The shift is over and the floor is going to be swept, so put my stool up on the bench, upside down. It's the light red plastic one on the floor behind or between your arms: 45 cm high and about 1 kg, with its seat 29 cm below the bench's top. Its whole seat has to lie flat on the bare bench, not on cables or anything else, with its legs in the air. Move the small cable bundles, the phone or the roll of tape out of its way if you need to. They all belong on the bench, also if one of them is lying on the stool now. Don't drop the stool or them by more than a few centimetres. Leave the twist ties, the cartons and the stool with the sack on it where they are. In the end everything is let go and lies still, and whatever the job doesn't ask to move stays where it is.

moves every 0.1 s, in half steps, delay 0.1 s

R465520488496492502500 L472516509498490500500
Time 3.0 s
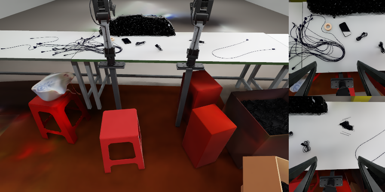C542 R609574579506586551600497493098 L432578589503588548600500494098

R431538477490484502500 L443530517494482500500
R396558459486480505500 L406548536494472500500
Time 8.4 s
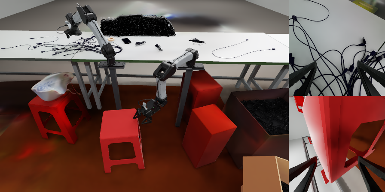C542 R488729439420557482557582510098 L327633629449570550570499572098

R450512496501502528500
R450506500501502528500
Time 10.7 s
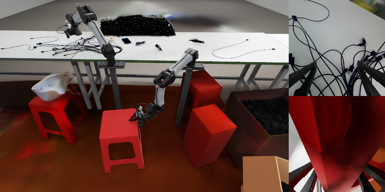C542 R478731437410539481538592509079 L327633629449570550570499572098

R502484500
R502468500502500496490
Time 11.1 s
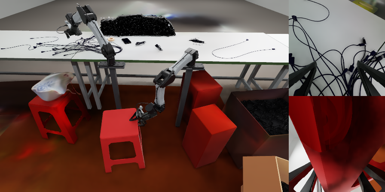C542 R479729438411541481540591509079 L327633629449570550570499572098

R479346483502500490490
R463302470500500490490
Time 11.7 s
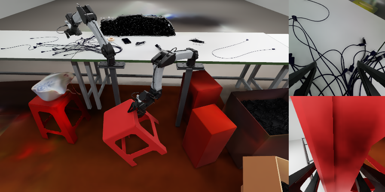C542 R477706440428568486566573518061 L327633629449570550570499572098

R448324422512452503460
R424296409509446520460
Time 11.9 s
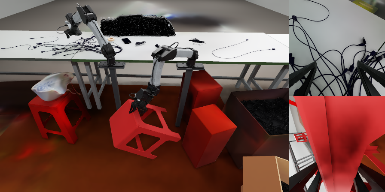C542 R484709440444581484574558534060 L327633629449570550570499572098

R407264384503438532460
R399242363496434538490
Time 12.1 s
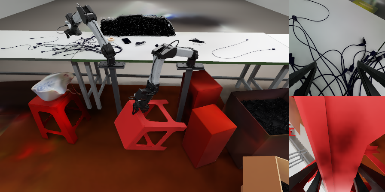C542 R487708440454587484573547549060 L327633629449570550570499572098

R415236348492430540490
R441248345492428536490
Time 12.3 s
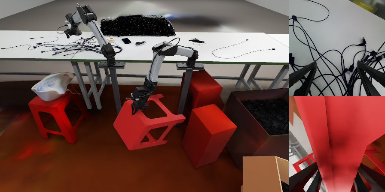C542 R484700434459588478565546561060 L327633629449570550570499572098

R473268353497426530490
R505292358503424526490
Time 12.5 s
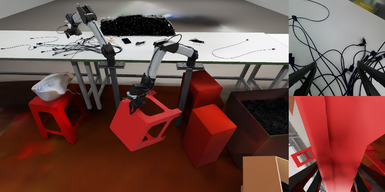C542 R484692428463589474554543572060 L327633629449570550570499572098

R530306362505422524490
R536310364505424524490
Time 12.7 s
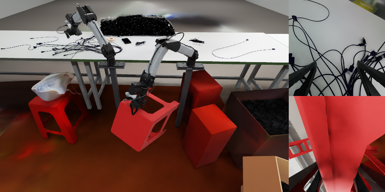C542 R490689422473593474542535584060 L327633629449570550570499572098

R534300368503426528490
R526288371501428532490
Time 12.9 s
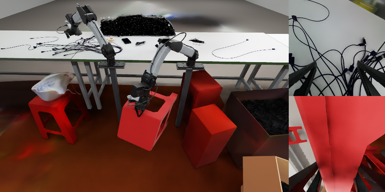C542 R499687418485596477527526593060 L327633629449570550570499572098

R522280377500428538490
R523276383500428542490
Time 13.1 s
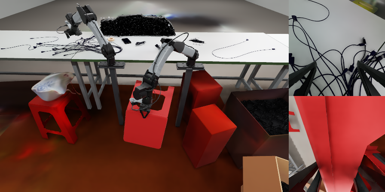C542 R506682413491598480510521597060 L327633629449570550570499572098

R527276395502430544490
R530278407504432544490
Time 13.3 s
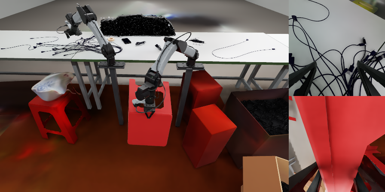C542 R511676407495598482491517598060 L327633629449570550570499572098

R528280423506434548490
R525282437508436552490
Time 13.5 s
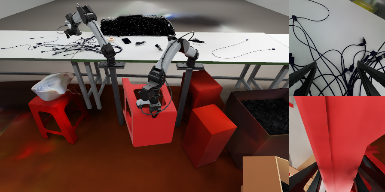C542 R518670403497599487474512596060 L327633629449570550570499572098

R516276451511438558490
R510268461511438562490
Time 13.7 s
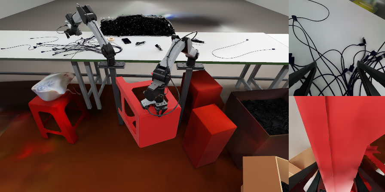C542 R525664401498600493458505590060 L327633629449570550570499572098

R497258474511440568490
R485252483509442574490
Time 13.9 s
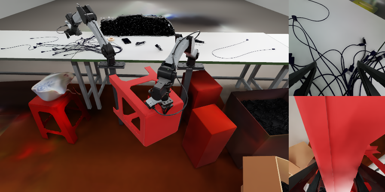C542 R530657401495600499443498582060 L327633629449570550570499572098

R470242497510446582490
R459236512512448588490
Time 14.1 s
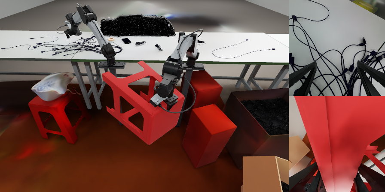C542 R532649400489599502431491572060 L327633629449570550570499572098

R444224537516454593490
R431214557519458597490
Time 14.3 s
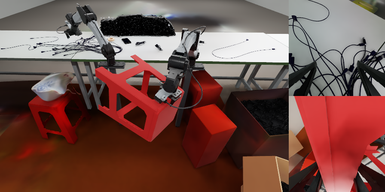C542 R534640402481598505423482561060 L327633629449570550570499572098

R418204582523464603490
R409198602525470609490
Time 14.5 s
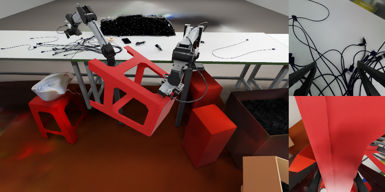C542 R532630406472596508418472550060 L327633629449570550570499572098

R408198626529478611490
R411204654537486610490
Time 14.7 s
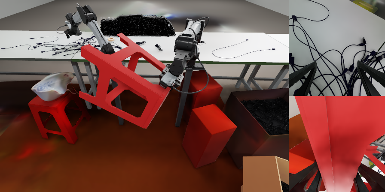C542 R529618411460591508418460541060 L327633629449570550570499572098

R414224678541498608490
R417240698545508604490
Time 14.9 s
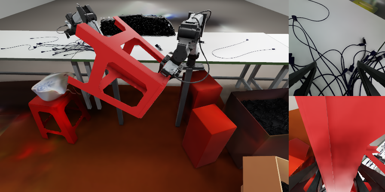C542 R527606420449585511421448532060 L327633629449570550570499572098

R420262718543522600490
R425274730543530598490
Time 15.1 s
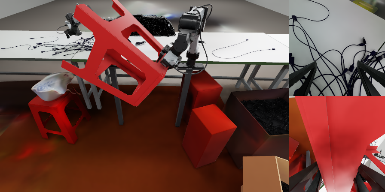C542 R524599432443580518425440526060 L327633629449570550570499572098

R441292739540538594490
R455306742538542590490
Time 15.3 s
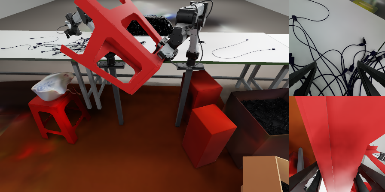C542 R521594446440575527430434526060 L327633629449570550570499572098

R475320741534546589490
R487330737532546587490
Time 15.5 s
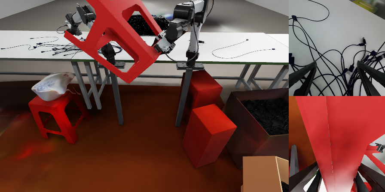C542 R520592462440571536434430529060 L327633629449570550570499572098

R503338732532550585490
R513342730532552585490
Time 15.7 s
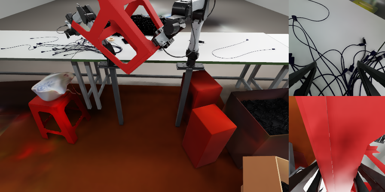C542 R522590477442569544439428534060 L327633629449570550570499572098

R525348727536556584490
R535352729542558580490
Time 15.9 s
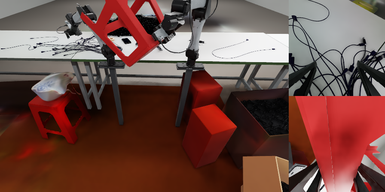C542 R524588491446568550446427541060 L327633629449570550570499572098

R548358724548560576490
R560364721553562568490
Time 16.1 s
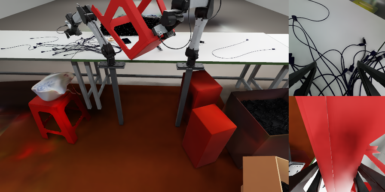C542 R528587505452566557456425549060 L327633629449570550570499572098

R578368715559566559490
R594372710564570551490
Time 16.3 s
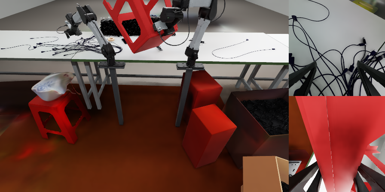C542 R533586519459565564468424556060 L327633629449570550570499572098

R611374697570572541490
R629378688574576531490
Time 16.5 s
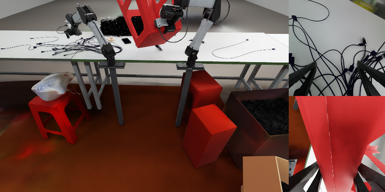C542 R540586532470564570480423561060 L327633629449570550570499572098

R642380672575578521490
R653382657577578512490
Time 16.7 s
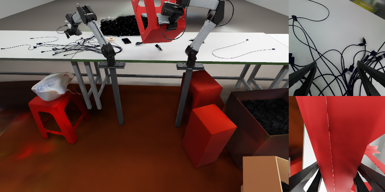C542 R548585543482563575494423563060 L327633629449570550570499572098

R663384639576580502490
R672386622574580491490
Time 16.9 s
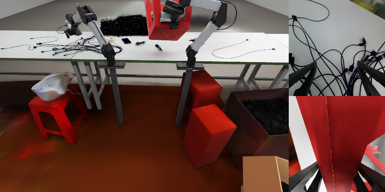C542 R557585553494561579508421561060 L327633629449570550570499572098

R683394602567584481490
R690402585563586473490
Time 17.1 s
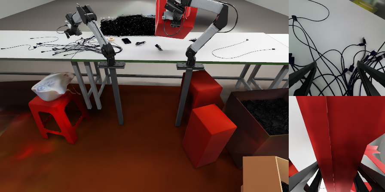C542 R566584561508559581518420557060 L327633629449570550570499572098

R681424566557580469490
R673444550552576466490
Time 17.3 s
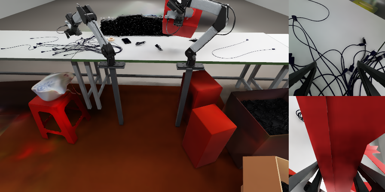C542 R576586568523556580526418550060 L327633629449570550570499572098

R625472528546554464490
R585496514540536464490
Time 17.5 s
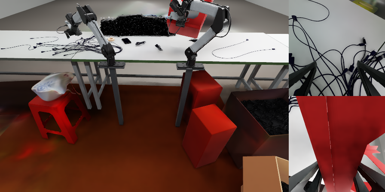C542 R584591573534553577529416545060 L327633629449570550570499572098

R556500503539524468490
R546496504539522476490
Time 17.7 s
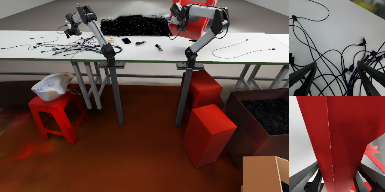C542 R584600574535552578525415546060 L327633629449570550570499572098

R542484498541522480490
R538470496545524482490
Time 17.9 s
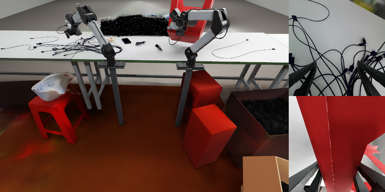C542 R583609574533555577521416551060 L327633629449570550570499572098

R537470488545522480490
R531478485541518478490
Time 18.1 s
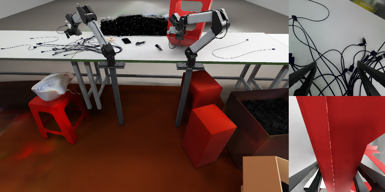C542 R583614573533553578519415550060 L327633629449570550570499572098

R531502477531516477490
R529528473521512475490
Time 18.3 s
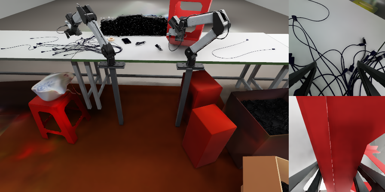C542 R582616571533549580518413546060 L327633629449570550570499572098

R529544473515510479490
R527554473509508484490
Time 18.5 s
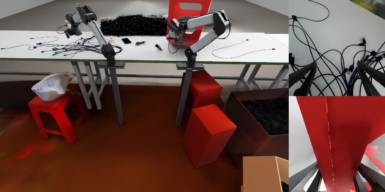C542 R582618570535545582516411542060 L327633629449570550570499572098

R525542479505508486490
R513522487504504490490
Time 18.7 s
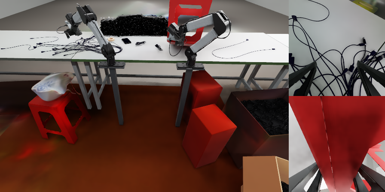C542 R585623568540544581514410541059 L327633629449570550570499572098

R504506494504500494490
R504504494504498496490
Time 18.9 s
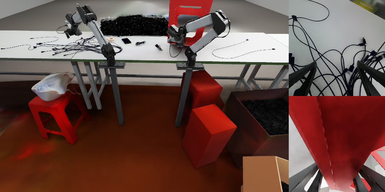C542 R585623568540543581514410541059 L327633629449570550570499572098

R504504494504498496490
R504504494504498494490
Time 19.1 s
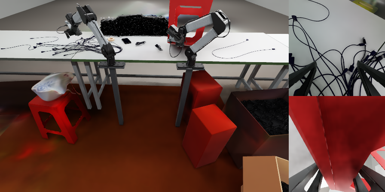C542 R586624568540543581514410541059 L327633629449570550570499572098

R502500496
hold
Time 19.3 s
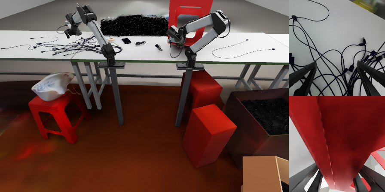C542 R586624567540542581514410540059 L327633629449570550570499572098

hold
hold
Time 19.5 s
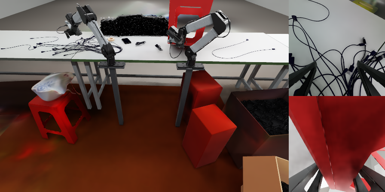C542 R586624567540542581514409540059 L327633629449570550570499572098

hold
R500496500
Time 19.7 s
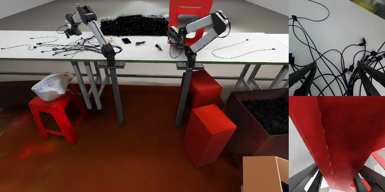C542 R586624567540542581513409540059 L327633629449570550570499572098

R500496500
hold
R502496500
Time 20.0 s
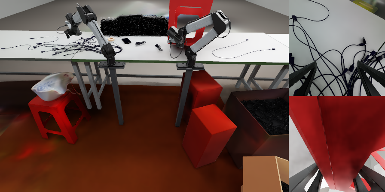C542 R586624567540542581513409540058 L327633629449570550570499572098

R502496500
R496514492502496492490
R491532484499490486490
R493542480505492484490
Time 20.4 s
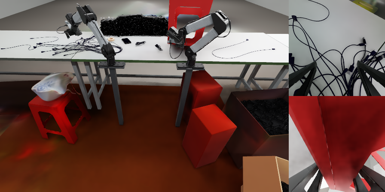C542 R585625566539539583510408538058 L327633629449570550570499572098

R497550480509496482490
R503552482509502488490
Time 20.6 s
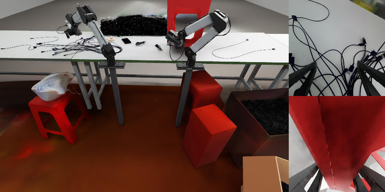C542 R584628565540533586505406534058 L327633629449570550570499572098

R509552486508506496490
R520552491500510506514
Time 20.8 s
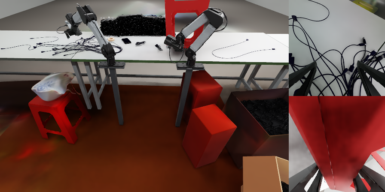C542 R583631564541527587503404529058 L327633629449570550570499572098

R526554493494512510506
R526552497484510511511
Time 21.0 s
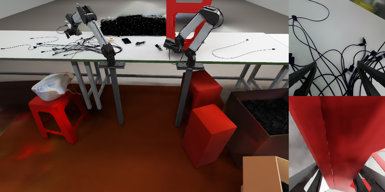C542 R585636563542529586501405531067 L327633629449570550570499572098

R516542507485512521500
R505520516487510525500
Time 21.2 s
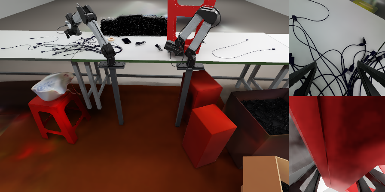C542 R585640563541535584504407536070 L327633629449570550570499572098

R499508516487508525500
R497500512483506527500
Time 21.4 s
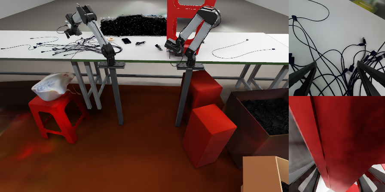C542 R585641564541540582508409541070 L327633629449570550570499572098

R493494512479508529500
R470498495475500527500
